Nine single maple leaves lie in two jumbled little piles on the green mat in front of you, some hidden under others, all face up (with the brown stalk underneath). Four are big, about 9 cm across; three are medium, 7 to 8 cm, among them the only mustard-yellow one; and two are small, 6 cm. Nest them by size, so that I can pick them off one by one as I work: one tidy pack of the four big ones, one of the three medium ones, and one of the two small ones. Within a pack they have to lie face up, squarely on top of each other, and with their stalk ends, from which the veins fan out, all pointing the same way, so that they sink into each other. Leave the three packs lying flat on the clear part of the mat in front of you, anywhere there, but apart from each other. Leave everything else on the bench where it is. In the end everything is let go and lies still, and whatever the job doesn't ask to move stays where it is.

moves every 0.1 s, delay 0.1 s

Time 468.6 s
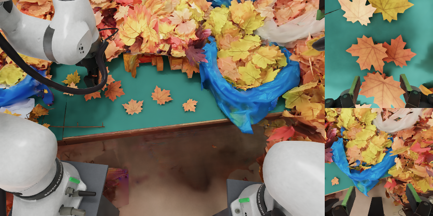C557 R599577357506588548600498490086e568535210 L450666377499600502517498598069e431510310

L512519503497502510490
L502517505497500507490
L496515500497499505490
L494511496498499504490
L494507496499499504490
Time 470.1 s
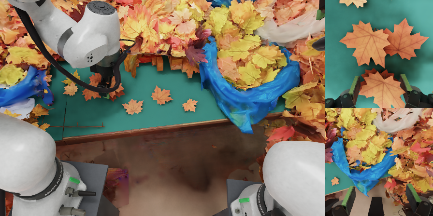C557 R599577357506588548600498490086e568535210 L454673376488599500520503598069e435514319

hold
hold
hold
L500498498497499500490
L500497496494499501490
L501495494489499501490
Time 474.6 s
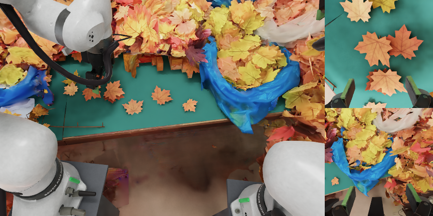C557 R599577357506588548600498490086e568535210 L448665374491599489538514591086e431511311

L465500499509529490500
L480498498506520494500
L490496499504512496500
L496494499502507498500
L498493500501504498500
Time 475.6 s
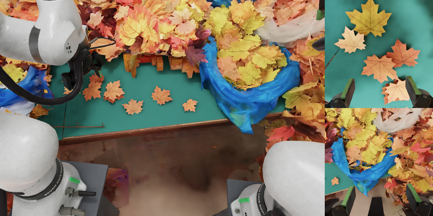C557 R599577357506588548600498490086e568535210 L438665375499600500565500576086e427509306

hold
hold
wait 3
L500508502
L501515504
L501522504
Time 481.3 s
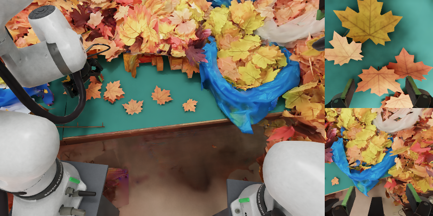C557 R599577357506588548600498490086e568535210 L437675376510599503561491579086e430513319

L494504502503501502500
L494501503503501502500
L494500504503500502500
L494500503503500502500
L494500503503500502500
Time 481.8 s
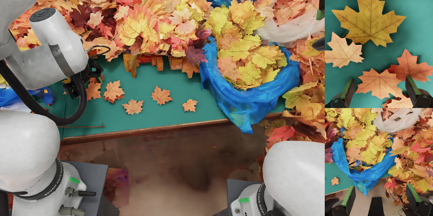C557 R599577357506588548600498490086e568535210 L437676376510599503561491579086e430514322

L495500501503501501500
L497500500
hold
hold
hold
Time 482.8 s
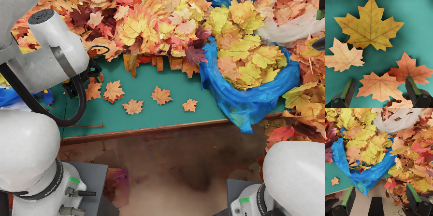C557 R599577357506588548600498490086e568535210 L436676376509599506562490578086e430514322

L500488499
L500477499
L501466498499499501500
L505464494497499502500
L507464490496498503500
L508474486495497504500
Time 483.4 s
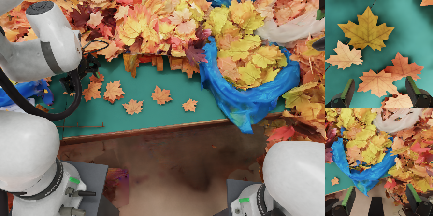C557 R599577357506588548600498490086e568535210 L435670378507600506563491577086e429512316

L507483485494497505500
L505490485494497505500
L503493487495498505500
L501495490496498504500
L500495492497498503500
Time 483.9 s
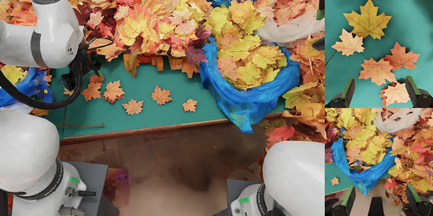C557 R599577357506588548600498490086e568535210 L437666376502600502563497578086e428510308

L499494494497498502500
L499494494498499502500
L499494495498499501500
L499494496
L499496497
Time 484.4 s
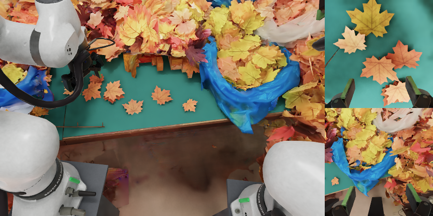C557 R599577357506588548600498490086e568535210 L437666375500600500562499578086e427509307

L500498498
hold
hold
hold
hold
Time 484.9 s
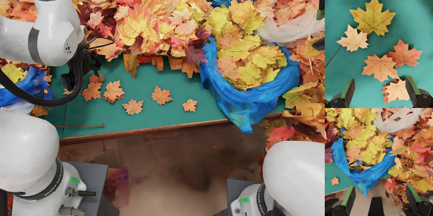C557 R599577357506588548600498490086e568535210 L437665374500600500562500579086e427509306

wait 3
L500508503
L500515505
L500522505
L500527506
L500527504
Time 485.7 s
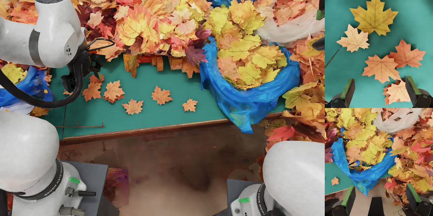C557 R599577357506588548600498490086e568535210 L437667373500600499562500579086e427509308

L500525503
L499521502
L497518502
L495517500
L493517498
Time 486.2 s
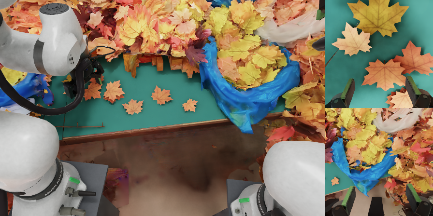C557 R599577357506588548600498490086e568535210 L437673372500600499562501579086e429512315

L492514496
L491511495
L492508498
L493506500
L495500502
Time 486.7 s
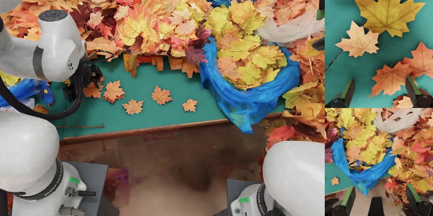C557 R599577357506588548600498490086e568535210 L435676369500600499561501579086e429512317

L496495503
L496484503
L495474503
L494471503501503500500
L494471504501506500500
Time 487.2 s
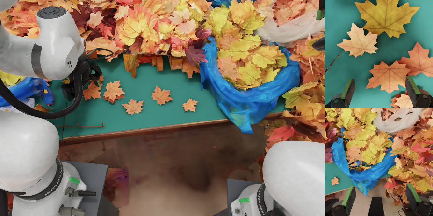C557 R599577357506588548600498490086e568535210 L435673370500600499561501579086e428511314

L493479504500508500500
L492488504500509500500
L492494504500508500500
L492498504499507500500
L493499503499505500500
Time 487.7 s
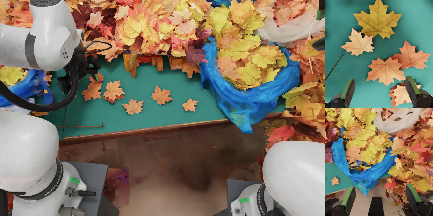C557 R599577357506588548600498490086e568535210 L434667372500600500566500575086e427509307

L494499503499504500500
L495499503500503500500
L496499503
L496499503
L496499503
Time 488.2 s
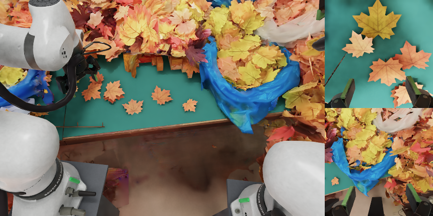C557 R599577357506588548600498490086e568535210 L434667372500600500569500573086e426509307

L498499503
L500500502
hold
L502500500
hold
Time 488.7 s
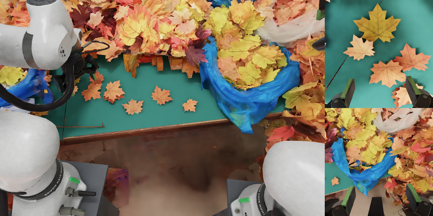C557 R599577357506588548600498490086e568535210 L432666373500600500569500572086e426509307

hold
hold
hold
hold
L513500501499491500500
L525500501499482500500
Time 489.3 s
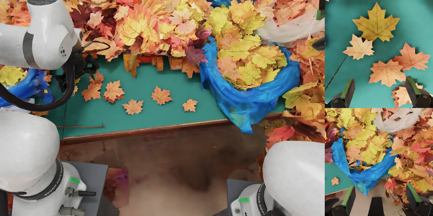C557 R599577357506588548600498490086e568535210 L433666373500600500569500572086e427509307

L545500503500469500500
L560501503500460500500
L561501503500461500500
L555503502499464500500
L534505502499476500500
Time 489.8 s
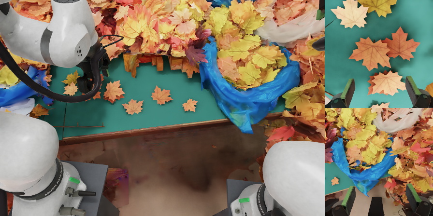C557 R599577357506588548600498490086e568535210 L449665374500600500537500593086e430509307

L518506502499486500500
L507506502499492500500
L503506501499495500500
L502506501499497500500
L502505501
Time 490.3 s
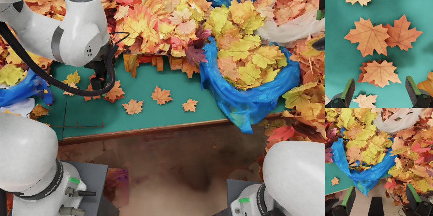C557 R599577357506588548600498490086e568535210 L455665374500600500523500597086e432510308

L502505501
L502504501
L502502501
hold
hold
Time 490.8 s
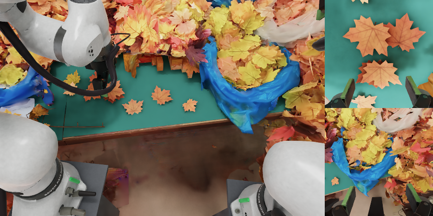C557 R599577357506588548600498490086e568535210 L456666374500600499521501598086e432510310

hold
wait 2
L500506502501499500500
L500514503
L500520504
L500525503501499500500
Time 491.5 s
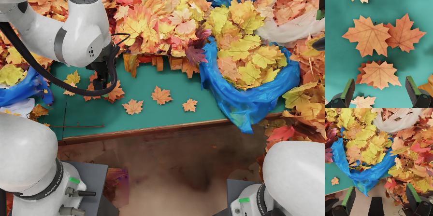C557 R599577357506588548600498490086e568535210 L456667374500600499520501598086e433511311

L500523501
L500520499
L501514499
L501508500
L501503499
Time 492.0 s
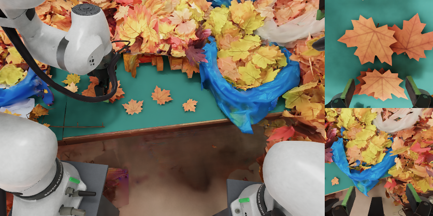C557 R599577357506588548600498490086e568535210 L455674373500600498519502598086e434513318

L500501497
L499500495
L499500492
L498500491
L498500490
L498499492
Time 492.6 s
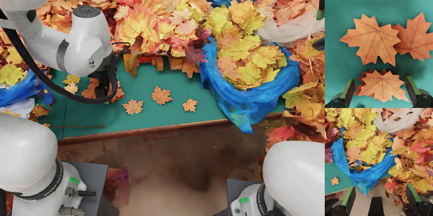C557 R599577357506588548600498490086e568535210 L455675372499600498519502598086e434514319

L499499494
L499498495
L499498496
L499498496
L499498496
L499498496
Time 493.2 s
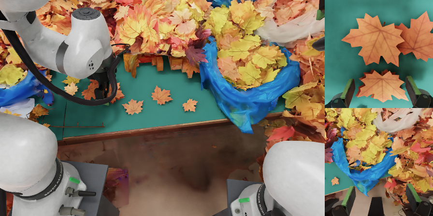C557 R599577357506588548600498490086e568535210 L455675371500600499519502598086e434514319

L499497497
L499497499
L499496500
L499497501
L499498500
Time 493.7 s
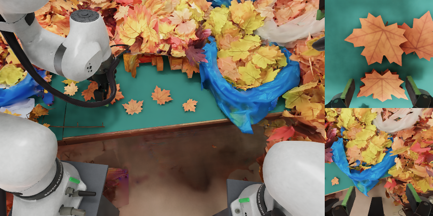C557 R599577357506588548600498490086e568535210 L455675370500600500519500598086e434513318

hold
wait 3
L500503501
L500505502
L500508503
L501510503
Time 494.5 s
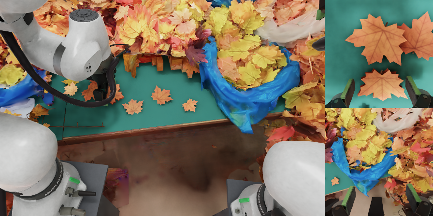C557 R599577357506588548600498490086e568535210 L455675370500600500520500598086e434513317

L502510505
L503509508
L505508512
L506508515
L506508517
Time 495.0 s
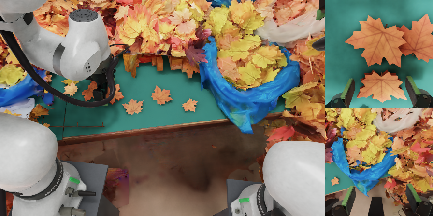C557 R599577357506588548600498490086e568535210 L454675371500600500519500598086e434513318

L505509516
L504509514
L503509512
L502507508
L502505505
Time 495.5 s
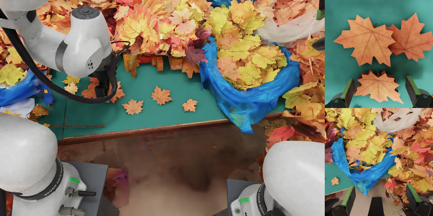C557 R599577357506588548600498490086e568535210 L455675374500600501519499598086e434514319

L501497504
L501489504
L499473504498501500500
L497458503498503500500
L483458503500512498500
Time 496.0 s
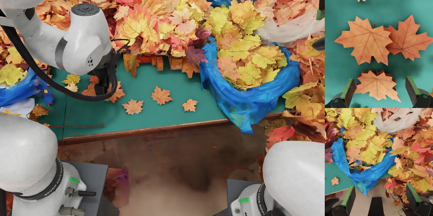C557 R599577357506588548600498490086e568535210 L455672375500600501519499598086e433513317

L469462502502521496500
L455483499504528495500
L446501496504532495500
L452510496504529496500
L460513499505526497500
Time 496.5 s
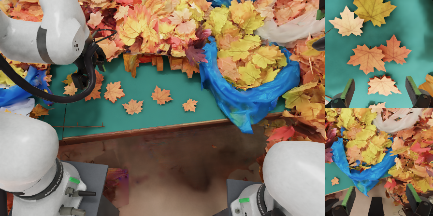C557 R599577357506588548600498490086e568535210 L442663377505600504544494589086e428509305

L476510501504518498500
L488508502502511499500
L496507503501506500500
L498507503500503500500
L498507503
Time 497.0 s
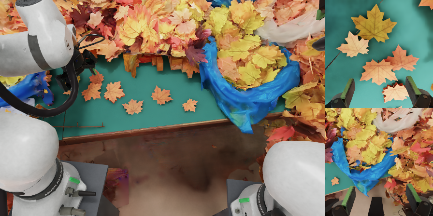C557 R599577357506588548600498490086e568535210 L435664376508599506559490580086e427509305

L498507503
L499506504
L500504504
L501502505
L502501504
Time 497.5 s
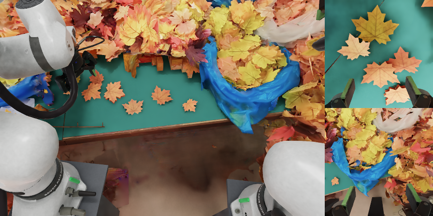C557 R599577357506588548600498490086e568535210 L434666376508599506560490579086e427509307

L502500502
hold
hold
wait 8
L500506502
L500513504
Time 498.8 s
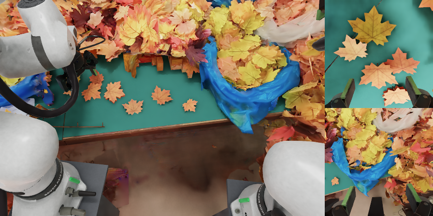C557 R599577357506588548600498490086e568535210 L434666377509599506560490579086e428510309

L500520504
L500525504
L499527504
L498526503
L497520502
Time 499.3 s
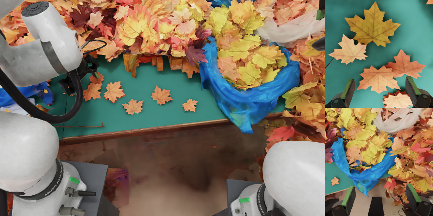C557 R599577357506588548600498490086e568535210 L435671376509599507559489580086e430512315

L497515502
L497510503
L498506504
L498504504
L498503504
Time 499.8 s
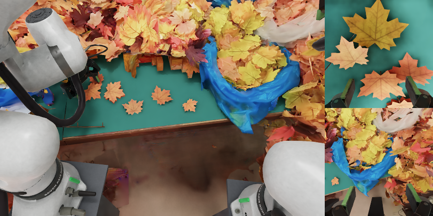C557 R599577357506588548600498490086e568535210 L435675376509599506560490580086e431514320

L498503504
L498503503
L498503503
L499503502
L499502501
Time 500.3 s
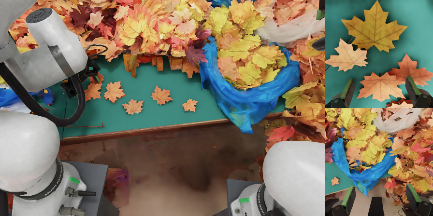C557 R599577357506588548600498490086e568535210 L434675377509599506560490579086e430514321

hold
hold
hold
hold
hold
L500499500500500500470
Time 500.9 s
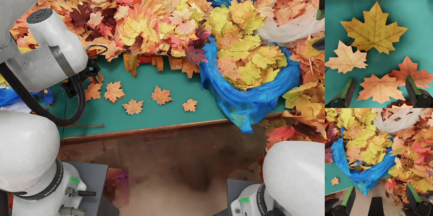C557 R599577357506588548600498490086e568535210 L434676377508599506560490579086e430515322

L500499500500500500470
L500499500500500500474
L500501498500500500482
L500494497499500500483
L500486497499500500484
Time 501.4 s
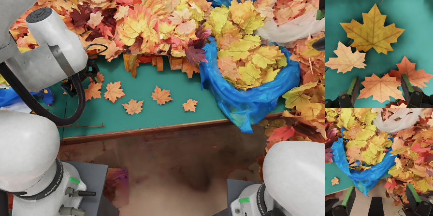C557 R599577357506588548600498490086e568535210 L434675377508599507560489579073e430514321

L502471497499499500484
L506456495499497500490
L521453489497487501490
L534456483496478502490
L546473478495471503490
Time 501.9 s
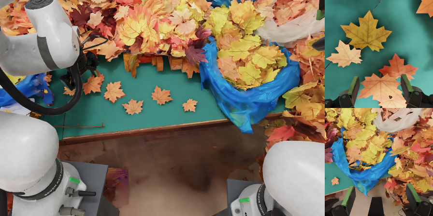C557 R599577357506588548600498490086e568535210 L436668380506600506557492582072e429511313

L551489477495466505490
L547499481495469506490
L539504486495473506490
L523507492496482504490
L510510497497490503490
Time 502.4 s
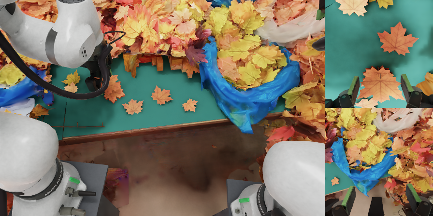C557 R599577357506588548600498490086e568535210 L453664375501600503526497596072e431509307

L501511497498495502490
L498510495498497502490
L498506497499498502490
L499503500
hold
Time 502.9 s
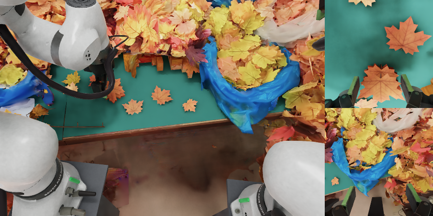C557 R599577357506588548600498490086e568535210 L454667373499600500521500598072e432510310

L499499502
L499499502
L499499502
L499499502
hold
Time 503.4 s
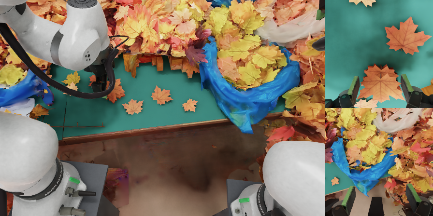C557 R599577357506588548600498490086e568535210 L454668373499600500520500598072e432510310

hold
hold
hold
hold
hold
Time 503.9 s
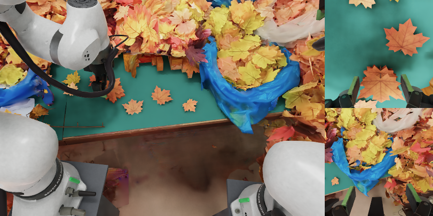C557 R599577357506588548600498490086e568535210 L454667373498600501520500598072e432510310

hold
hold
hold
L499503499500498500490
L499506499
L499509499
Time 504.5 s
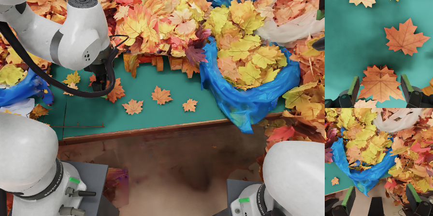C557 R599577357506588548600498490086e568535210 L454668373498600501519500598072e432510311

L500512500
L500512500
L501510501
L501507501
L501504502
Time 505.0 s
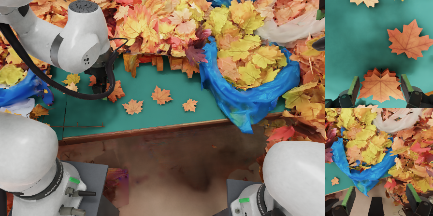C557 R599577357506588548600498490086e568535210 L453671373498600500518500598072e432511314

L501502502
L501501502
L501501502501499500514
L501501501501499500514
L501501500500500500514
